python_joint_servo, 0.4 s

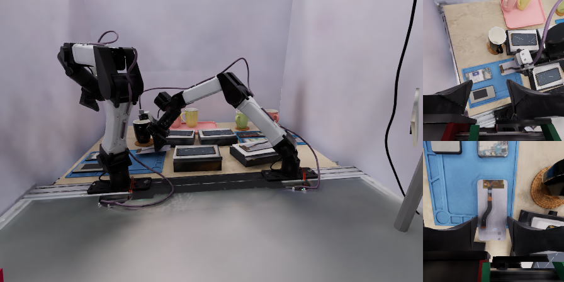R joints 57 138 116 -32 -22 -26, 268 213 44, -4 66 -75, 100 2 -3, 72. L joints 43 62 68 -63 44 41, 239 387 238, 74 -24 -62, -24 -97 9, 85. Camera -662 72 419, 93 -11 -36, -12 -99 0
right.servo_j([1.001, 2.415, 2.026, -0.553, -0.391, -0.456])
right.gripper.move(0.072)
left.servo_j([0.750, 1.089, 1.185, -1.097, 0.764, 0.714])
left.gripper.move(0.085)

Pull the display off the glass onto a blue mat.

right.servo_j([1.017, 2.472, 2.073, -0.485, -0.385, -0.432])
right.gripper.move(0.062)
left.servo_j([0.745, 1.080, 1.195, -1.037, 0.770, 0.726])
left.gripper.move(0.086)
